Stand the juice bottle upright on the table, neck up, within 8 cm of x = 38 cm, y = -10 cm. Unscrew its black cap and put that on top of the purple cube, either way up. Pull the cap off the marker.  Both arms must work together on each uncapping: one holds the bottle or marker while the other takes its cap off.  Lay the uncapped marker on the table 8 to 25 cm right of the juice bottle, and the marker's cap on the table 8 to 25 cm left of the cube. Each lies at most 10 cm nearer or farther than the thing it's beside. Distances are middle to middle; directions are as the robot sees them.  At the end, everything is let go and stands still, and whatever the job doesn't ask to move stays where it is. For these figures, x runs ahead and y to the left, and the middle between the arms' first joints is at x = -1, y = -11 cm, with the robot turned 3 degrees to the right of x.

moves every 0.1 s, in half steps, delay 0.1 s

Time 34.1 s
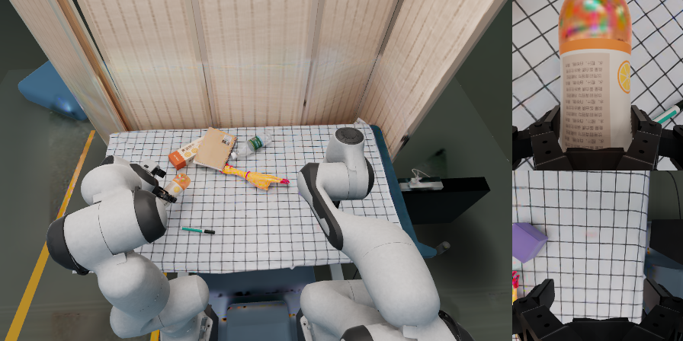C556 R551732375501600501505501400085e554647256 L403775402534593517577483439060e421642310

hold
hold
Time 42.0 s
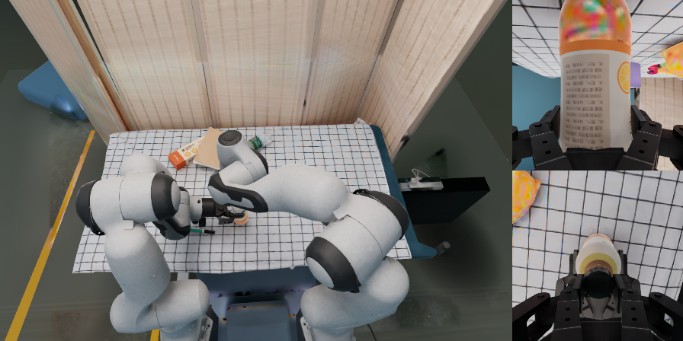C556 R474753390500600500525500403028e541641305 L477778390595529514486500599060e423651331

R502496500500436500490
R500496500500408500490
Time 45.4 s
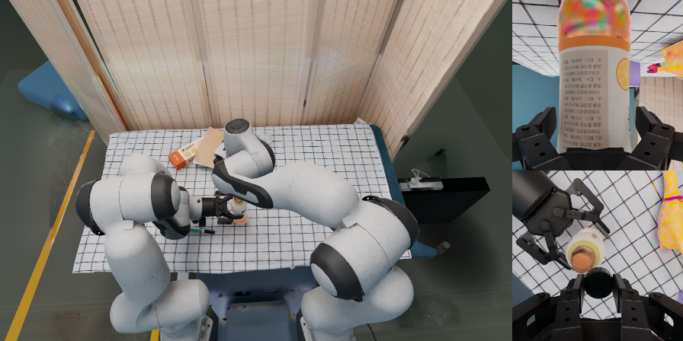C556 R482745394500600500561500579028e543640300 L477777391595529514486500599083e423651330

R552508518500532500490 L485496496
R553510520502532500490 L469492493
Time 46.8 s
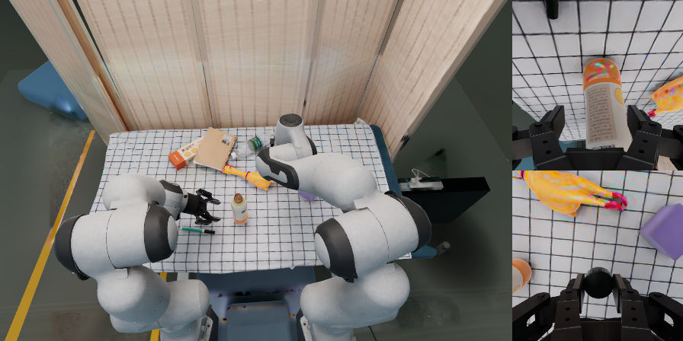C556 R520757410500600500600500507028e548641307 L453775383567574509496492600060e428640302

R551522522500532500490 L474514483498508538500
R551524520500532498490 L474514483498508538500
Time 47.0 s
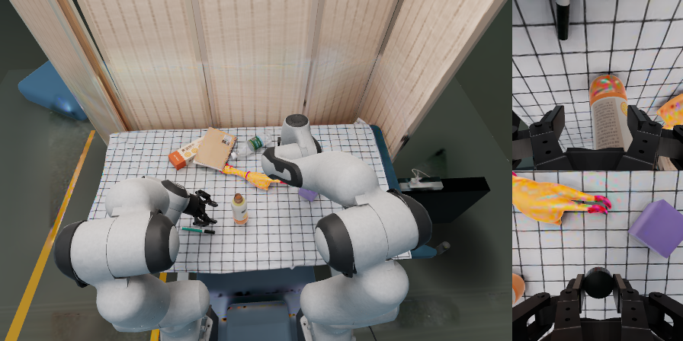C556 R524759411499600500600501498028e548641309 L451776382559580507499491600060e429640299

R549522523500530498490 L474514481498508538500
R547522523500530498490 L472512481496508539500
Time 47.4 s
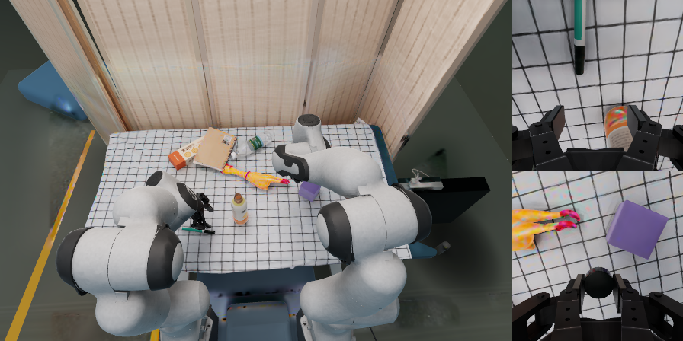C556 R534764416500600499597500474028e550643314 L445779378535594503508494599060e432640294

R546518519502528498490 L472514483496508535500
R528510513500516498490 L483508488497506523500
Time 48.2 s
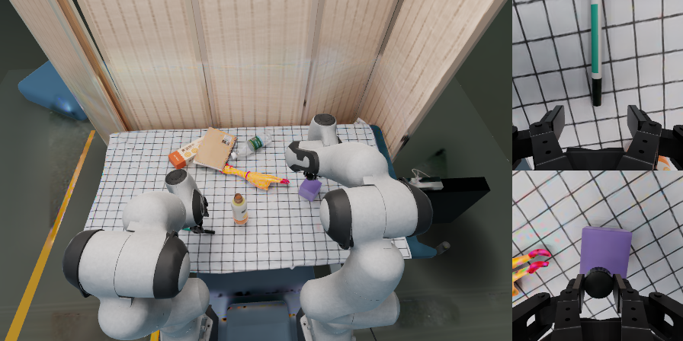C556 R547768421500600500586500449028e553645320 L440782375510599499516500599060e435640292

R515504504500508500490
R515504506500508500490
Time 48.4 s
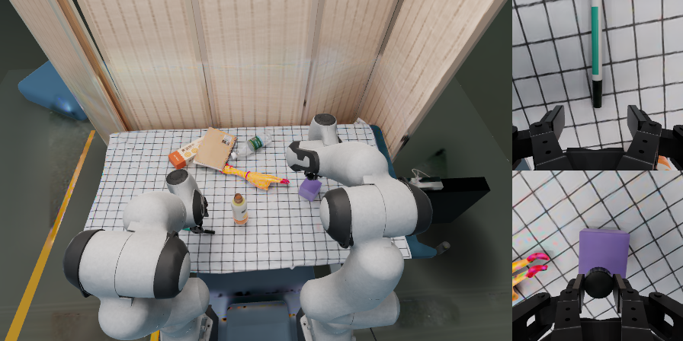C556 R548769422500600500584500446028e553645321 L439782375509600499516500599060e435640292

R515504506500508500490
R506502503
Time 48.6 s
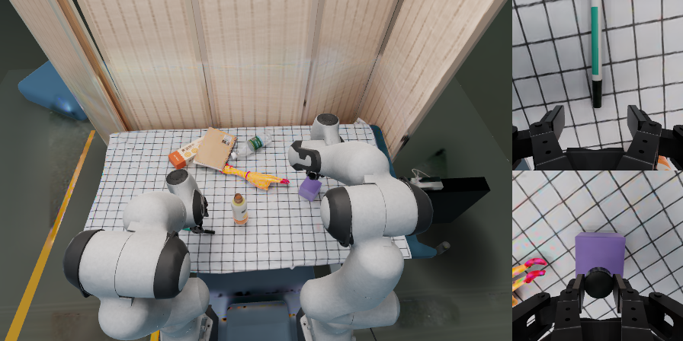C556 R549769422500600500583500444028e553645321 L439782375509600499516500599060e435640292

R502500502
hold
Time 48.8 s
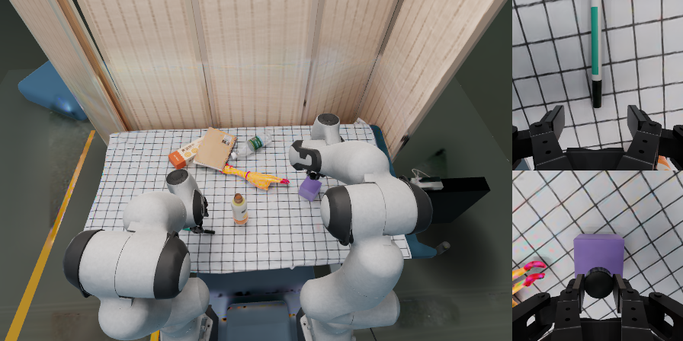C556 R550770423500600500582500443028e553645322 L439782375509600499516500599060e435640292

hold
hold
R500512500 L504514500500500500476
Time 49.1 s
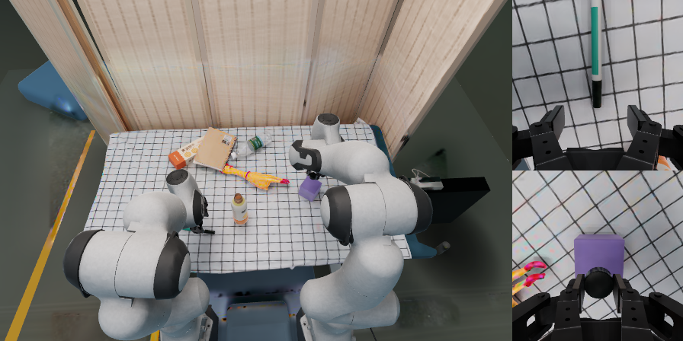C556 R550770423500600500582500443028e553645322 L439782375509600499516500599060e435640292

R500526498 L508530499500500500476
R500542498 L510548501500500500479
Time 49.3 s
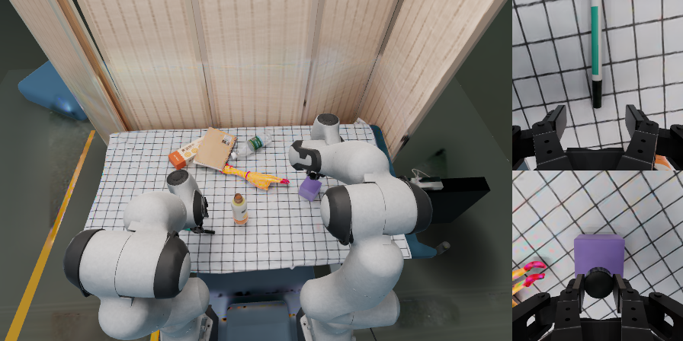C556 R550771423500600500582500443028e554646322 L440783375508600499516500599052e435640293

R500546500 L510552503500500498488
R502540502 L508550503
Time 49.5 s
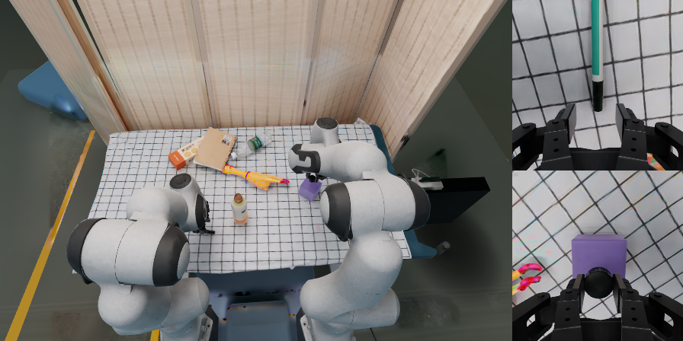C556 R550776422500600500582500443028e554647325 L441789374509600499516500599037e434640299

R502538500 L506548503
R502528500 L504544504
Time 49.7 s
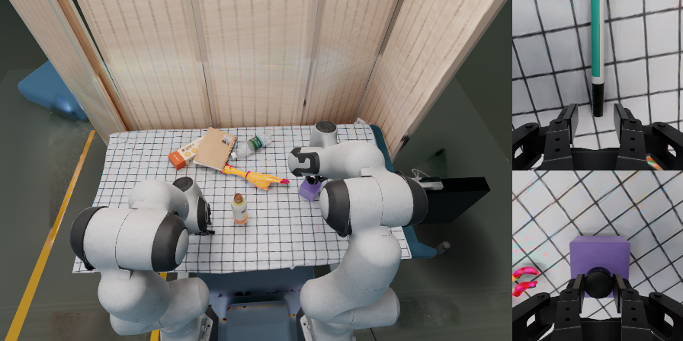C556 R550781422500600500582500443028e554648328 L442795374509600499516500599035e432642307

R500520500 L502542504
R500508502500500500519 L500530504
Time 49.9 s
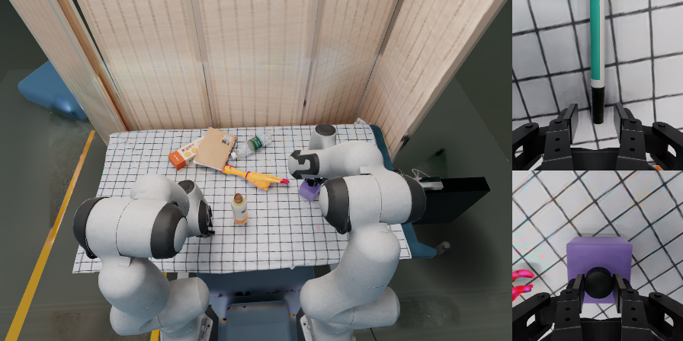C556 R550783422500600500582500443028e554649329 L442798374509600499516500599035e431643312

R500506500500500500519 L498522504
R500504500500500500519 L498512502500500500464
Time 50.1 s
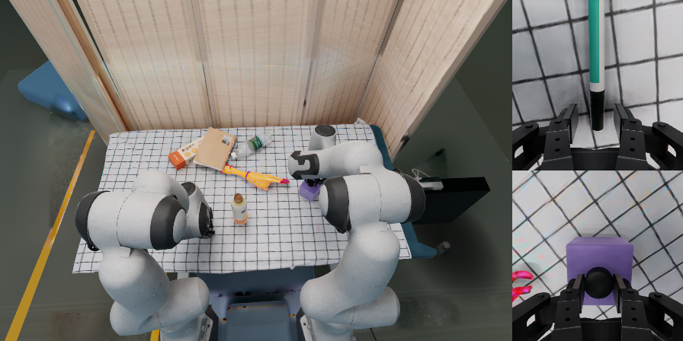C556 R550783422500600500582500443031e554649330 L442801375509600499516500599035e430644316

R500502500500500500512 L500508502500500500464
L500506502498500500468
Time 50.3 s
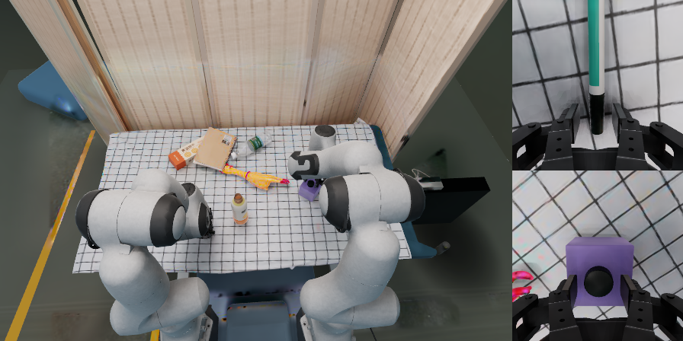C556 R550784422500600500582500443046e554649330 L442802375509600499516500599023e429644317

L500504502498500500477
R502488500 L500502502500500500485
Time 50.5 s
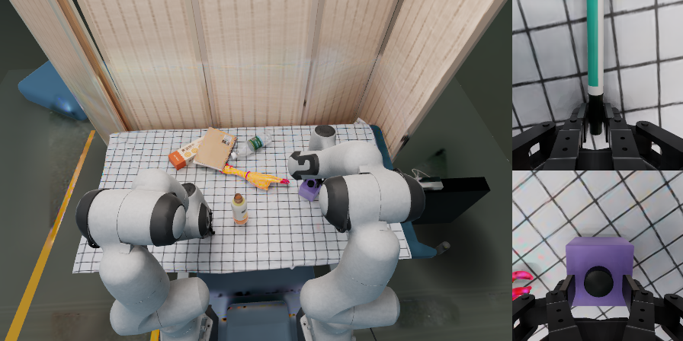C556 R550784422500600500582500443046e554649330 L442802375509600499516500599015e429644317

R502476500 L500502502500500500485
R502454500 L502502500500500500485
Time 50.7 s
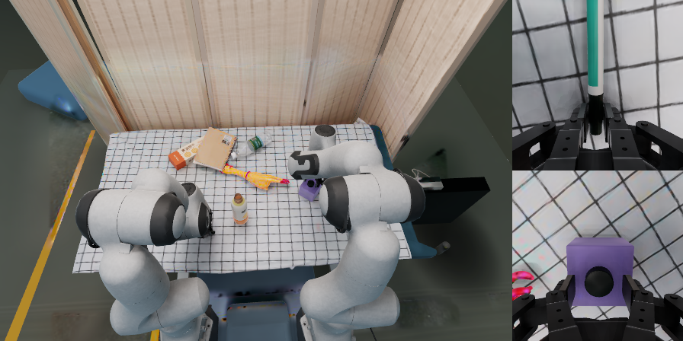C556 R550783423500600500582500443046e554649329 L442802375509600499516500599014e429644317

R500442498
R498434498500500500494 L502490500
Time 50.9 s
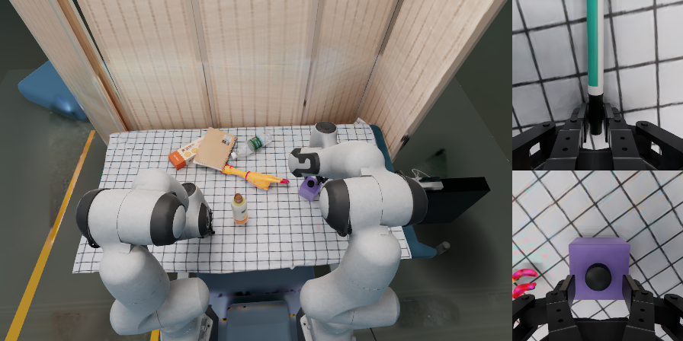C556 R550778423500600500582500443046e554647326 L442802375509600499516500599014e429645317

R498432496500500500494 L502476500
R500450496 L504448502500508500490
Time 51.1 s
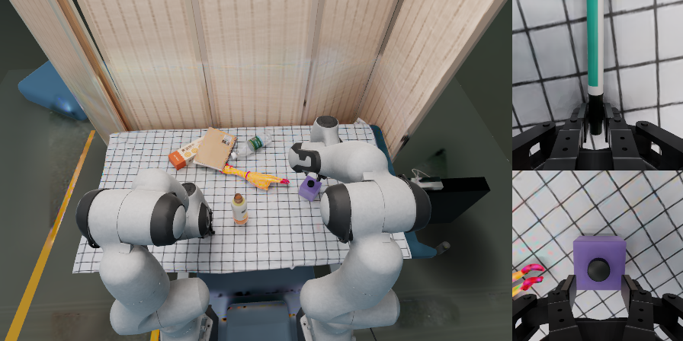C556 R550771423500600501582500443042e553645322 L442801375509600498516500599014e430644316

R500468496 L508436501500514502490
R500488498 L506450497500510502490
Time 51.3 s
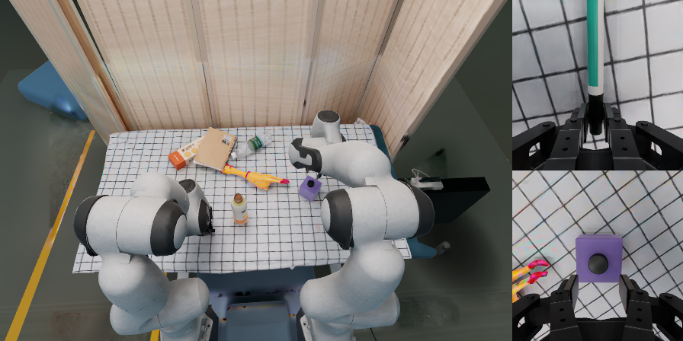C556 R550765423500600501582500443040e553644319 L443794376509600498521500598014e432642308

R500496498 L508468497500508502490
L508474499500508500490
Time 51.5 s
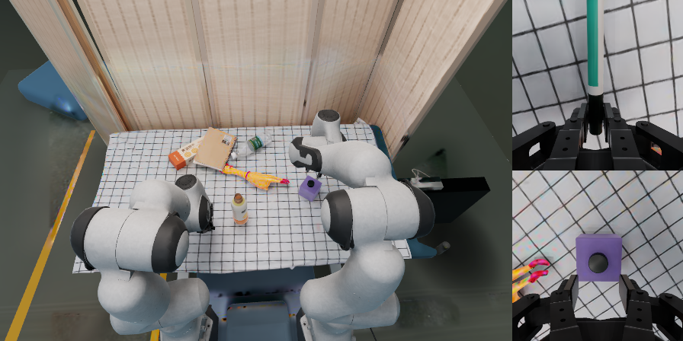C556 R550765423500600500582500443040e553644319 L444791375508600498523500597014e433641303

L510470501500508500490
L508472501
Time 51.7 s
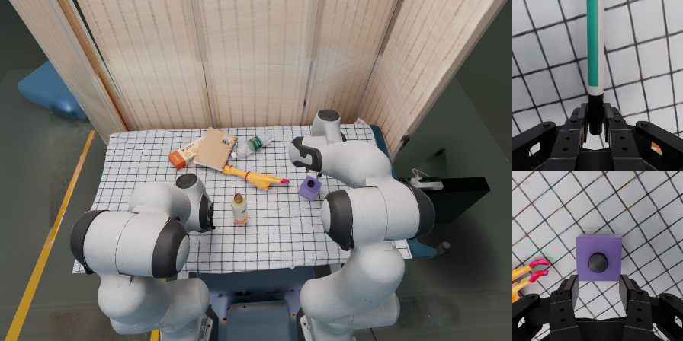C556 R550765423500600500582500443040e553644319 L444789375508600498526500597014e434640301

L506480499500504500490
L504484502
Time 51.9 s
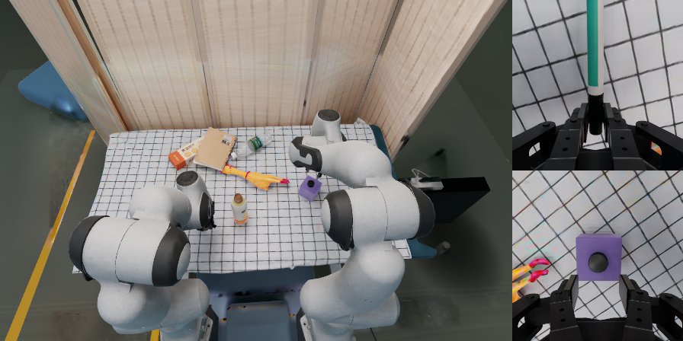C556 R550765423500600500582500443040e553644319 L445786376508600498527500596014e435640298

L504488500
L504488500500504500490
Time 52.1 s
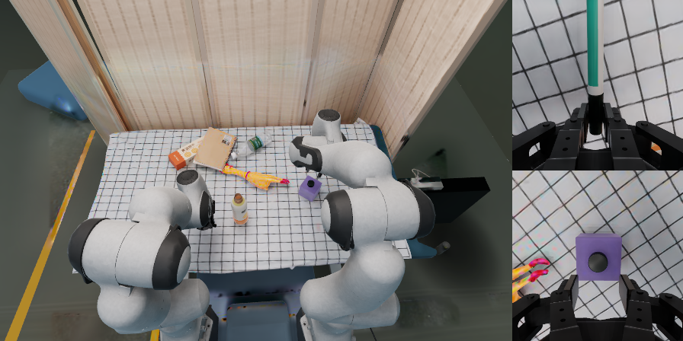C556 R550765422500600500582500443040e553644319 L446785376508600498528500596014e435640296

L506488499
L506482501500504500490
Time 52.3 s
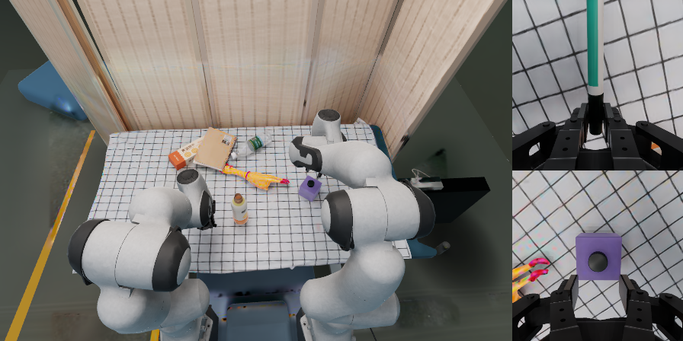C556 R550765422500600500582500443040e553644318 L446784376508600497530500595014e435640295

L504486500
L502492500
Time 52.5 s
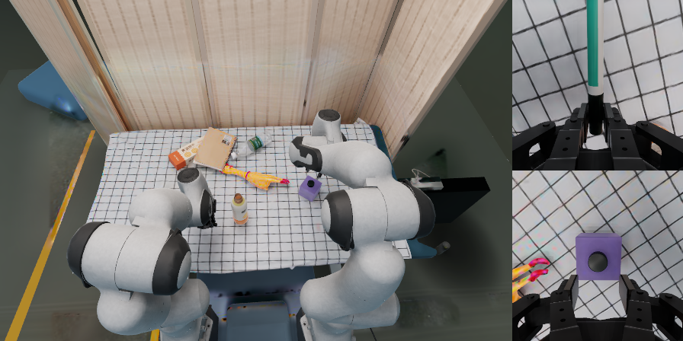C556 R550765422500600500582500443040e553644318 L447783376508600497531500595014e435640294

hold
hold
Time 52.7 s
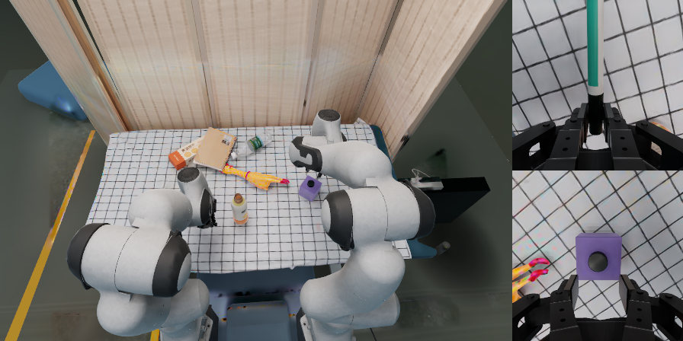C556 R550765422500600500582500443040e553644318 L447782376508600497531500595014e436640293

hold
L514472496502504502490
L527446493502508502490
L523454493
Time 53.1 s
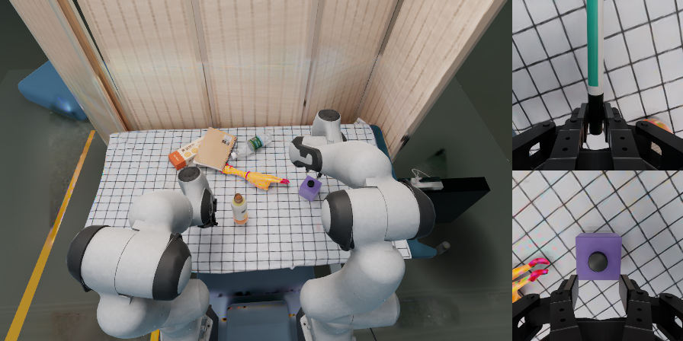C556 R550765422500600500582500443040e553644318 L448779376507600498533500594014e436640290

L521458494498510500490
L522458495498518500490
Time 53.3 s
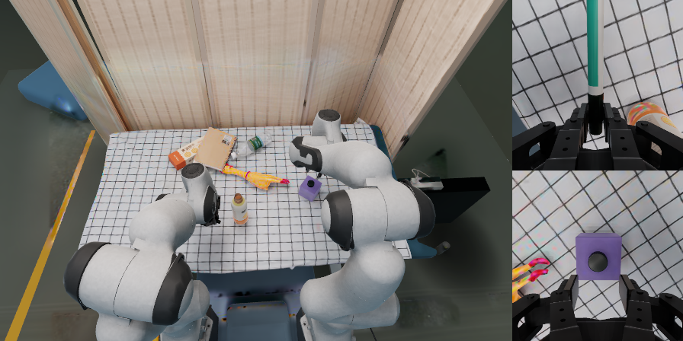C556 R550765422500600500582500443040e553644318 L451774375507600498536499593014e438640283

L534434494500524502490
L521452494500514502490
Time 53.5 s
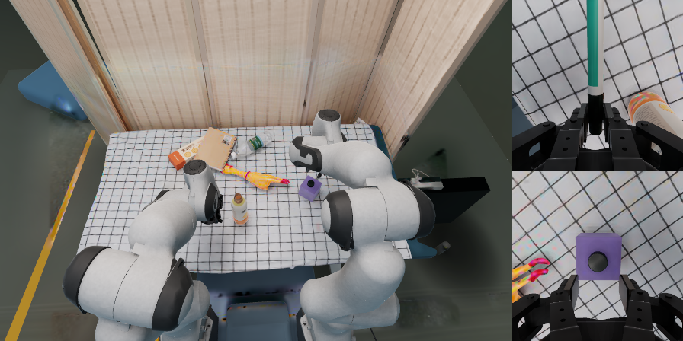C556 R550765422500600500582500443040e553644318 L454769375507600497543500590014e438640280

L517462492500514502490
L524456497500520500490
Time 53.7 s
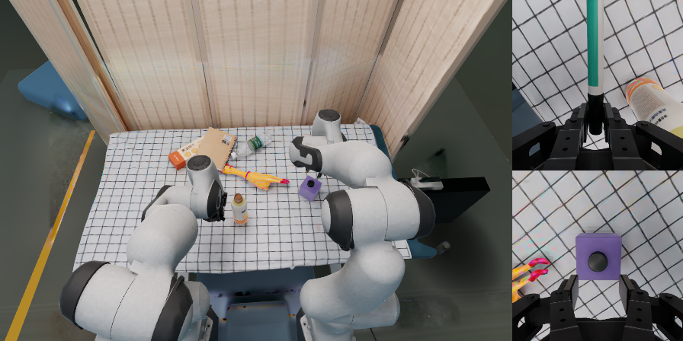C556 R550765422500600500582500443040e553644318 L457764374506600497550500587014e438641273

L538434496500524502490
L521454494500514502490
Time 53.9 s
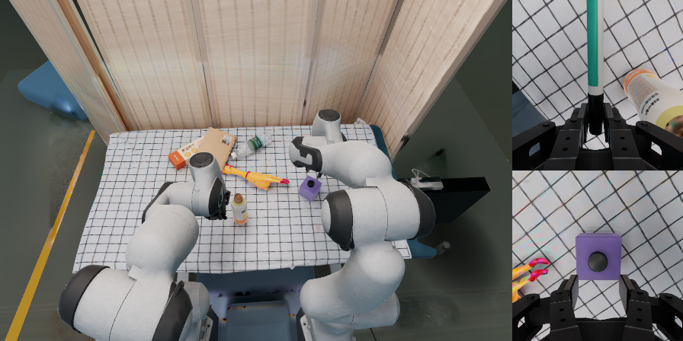C556 R550765422500600500582500443040e553644318 L462757373506600497557499582014e438642270

L520466496498514502490
L528462497498520502490
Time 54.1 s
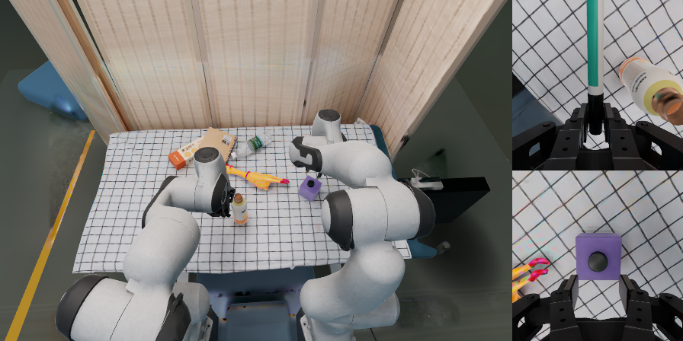C556 R550765422500600500582500443040e553644318 L463754373505600496560500580014e438643268

L546438499500524502490
L528458497500514502490
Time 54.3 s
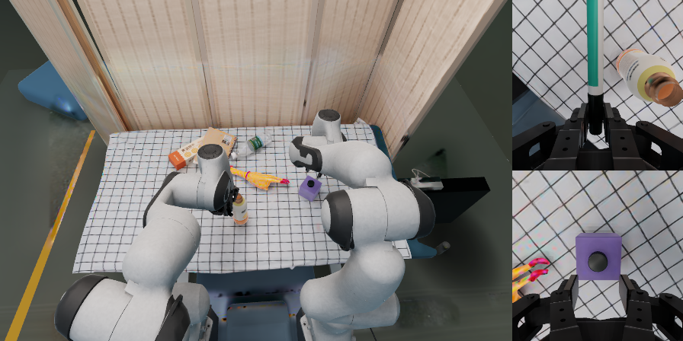C556 R550765422500600500582500443040e553644318 L469747373504600496568500573014e438643267

L524472497500516502490
L536472502500526502490
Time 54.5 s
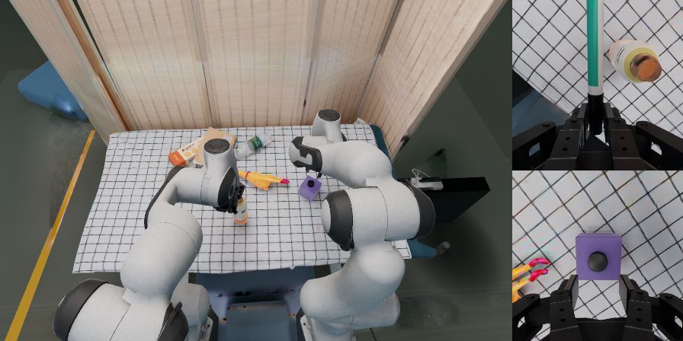C556 R550765422500600500582500443040e553644318 L470745372504600496571500571014e437643266

L539468504500522502490
L537478506498524502490
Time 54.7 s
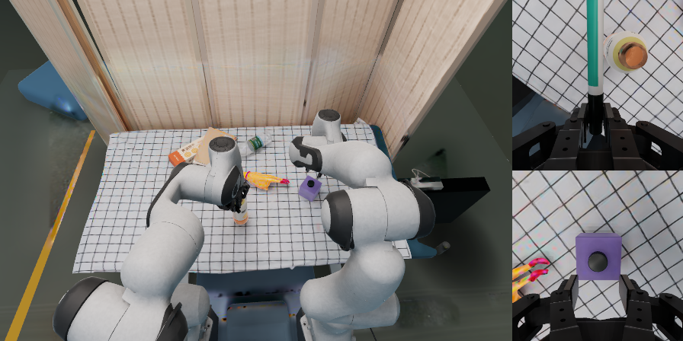C556 R550765422500600500582500443040e553644318 L475742372503600496577500563014e437643266

L537492510498532502490
L554502514498536500490
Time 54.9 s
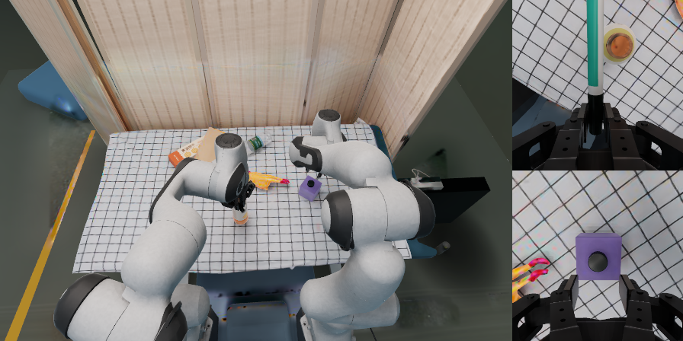C556 R550765422500600500582500443040e553644318 L478740373502600495584501555014e437642268

L554510516498534502490
L540528519498534502490
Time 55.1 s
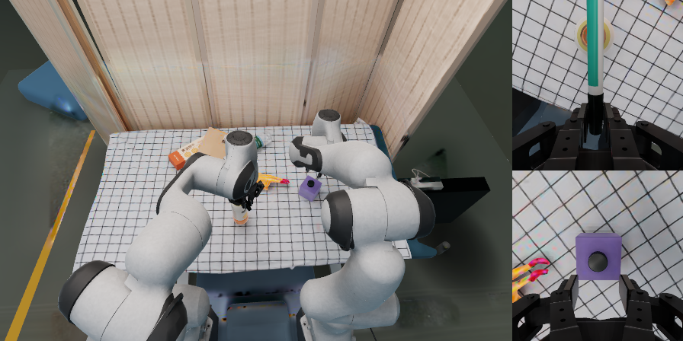C556 R550765422500600500582500443040e553644318 L486741374501600494592502540014e437641274

L539534522498536502490
R492502497491500505500 L537540520498536500490
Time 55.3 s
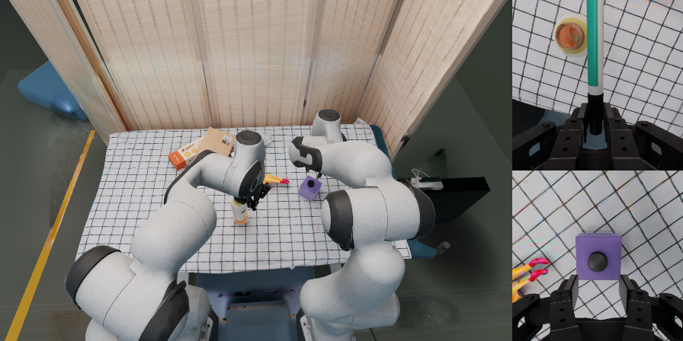C556 R550765422500600500582500443040e553644319 L490745376500600493596502527014e438640281

R483504494483500512500 L533542520498536500490
R476506499476500519500 L529546521500536500490
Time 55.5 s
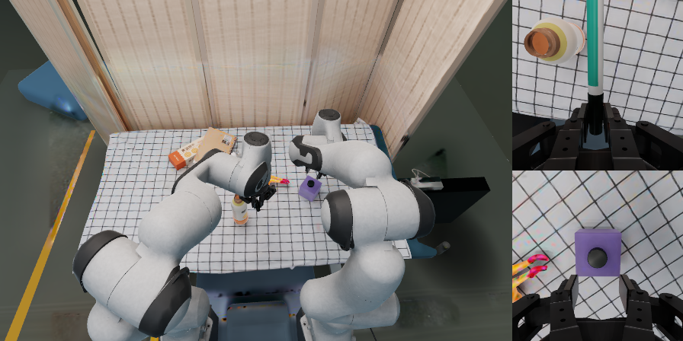C556 R548765421496600494582500443040e553645320 L494749377499600492599502513014e439640287

R474508501472500519500 L527546521500536502490
R470508497470500520500 L526548519498534502490
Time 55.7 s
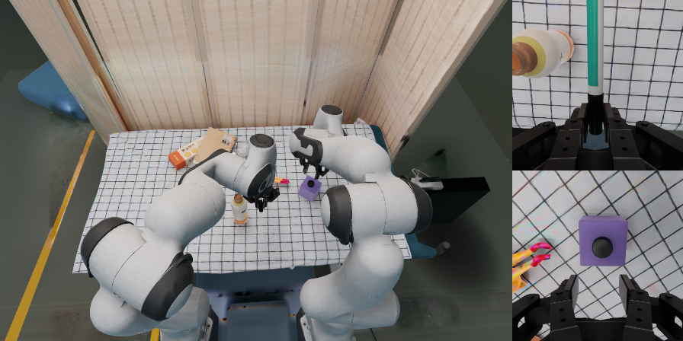C556 R545766420489598484582500442040e554647325 L497754379498600492600502499014e439640294

R468506500472500519500 L525548521498534500490
R470506497470500522500 L523548522498536500490
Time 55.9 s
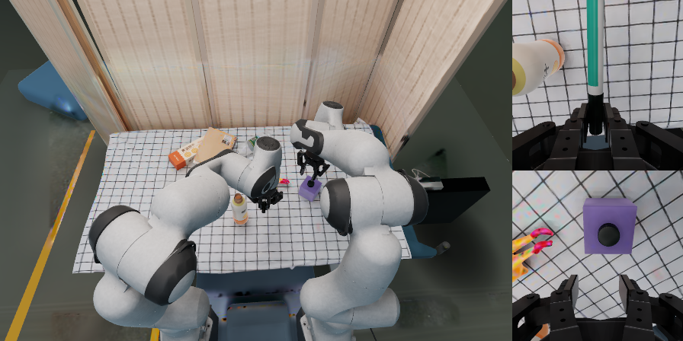C556 R542766420484596476582500442040e555649329 L499758380496600491599503490014e440641299

R472506499470500522500 L522548520498536500490
R472508503470500522500 L524548519496536500490
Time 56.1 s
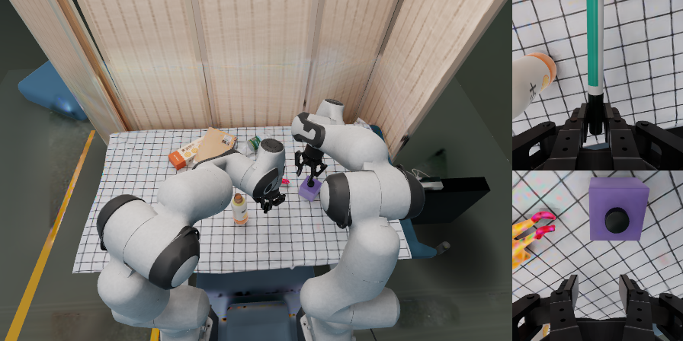C556 R539767419476591466582500442040e556652334 L501763382495599491597502476014e441642306

R474506501474500517500 L523546522498532498490
R484504502483500510500 L512528517498520500490
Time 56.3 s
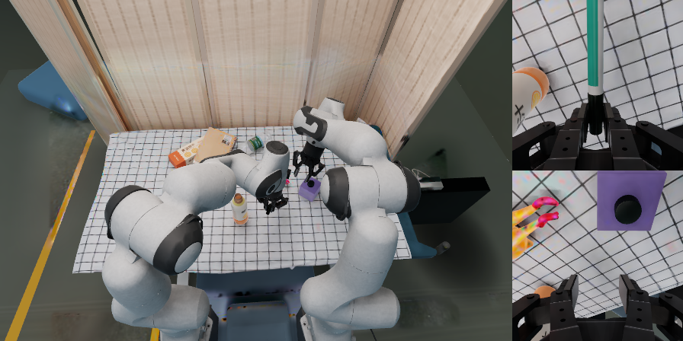C556 R536768418469585457582500442040e557656340 L504769384495599490593501463014e442644312

R488502501487500508500 L511520511500516500490
R485502496487500510500 L511518509500518502490
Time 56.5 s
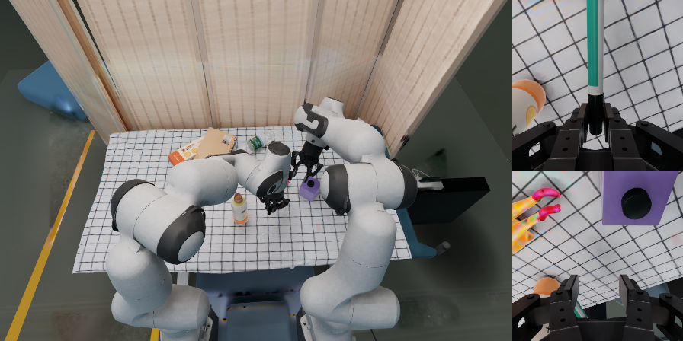C556 R534768418466581452582500442040e558659344 L505772385494599489590501457014e442645317

R486506498485500510500 L513524509498516500490
R492508503489500507500 L509522511498514500490
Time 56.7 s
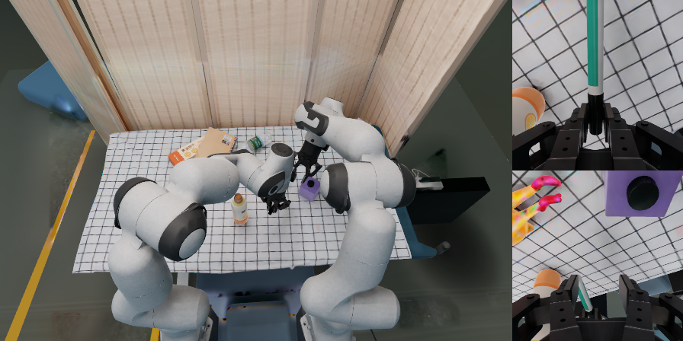C556 R533768417463577448582500443040e559661346 L507774385493599489587501451014e443646319

R494504501491500505500 L505512511500510500490
R494502501493500505500 L505508509500508500490
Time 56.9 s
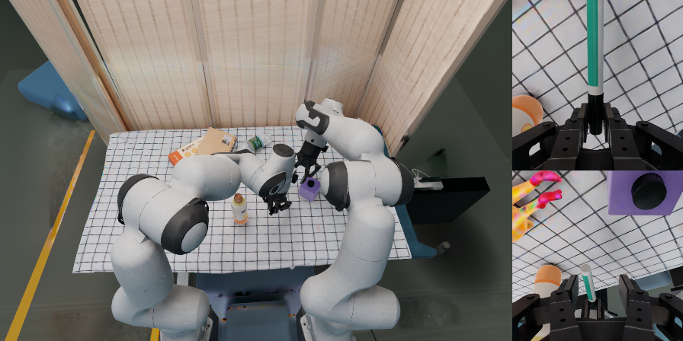C556 R532769417461574445582500443040e559663348 L508776386493599489585500447014e443648322

R494504499492500503500 L507512507500506500490
R494504501492500503500 L505514509500506500490
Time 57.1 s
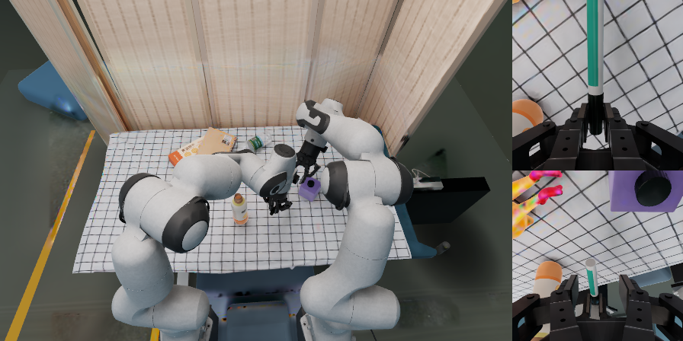C556 R531769417460572443582500443040e560664349 L509777386493599489584500445014e443648323

R494504501493500505500 L505514507500506500490
R496504500 L503506506
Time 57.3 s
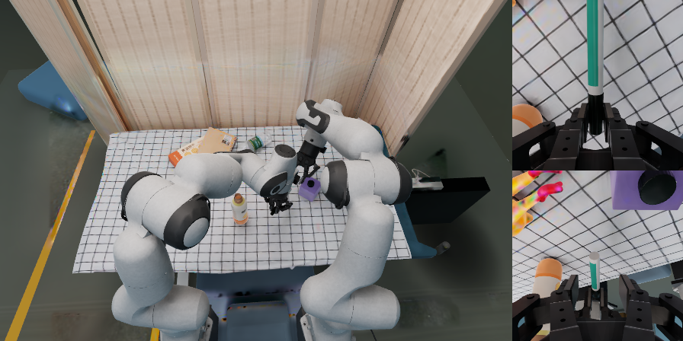C556 R530769417458569441582500443040e560666351 L509778387493599488582499443014e443649325

R502504502 L501502506
L498500504
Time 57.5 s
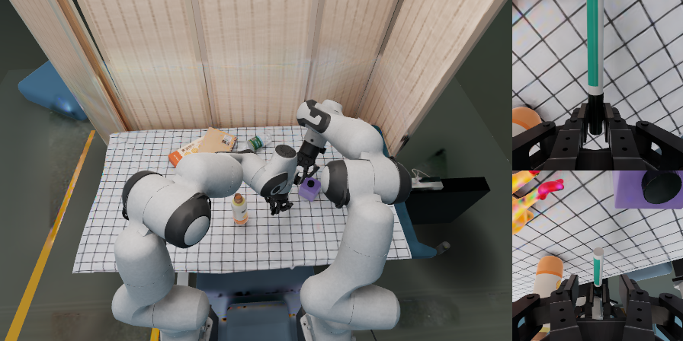C556 R530769417458568441582501443040e560666351 L510779387493599488582499443014e444650325

hold
hold
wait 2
